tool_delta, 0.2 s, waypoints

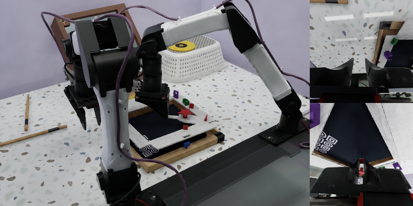R 25 593 940, 0 100 -1, 14 1 99, 14. L -187 559 843, -12 97 19, 85 0 53, 39. Camera 654, 0 51 86, 100 0 0

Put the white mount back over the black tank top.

R502493505500501499486 L500500500500500500501
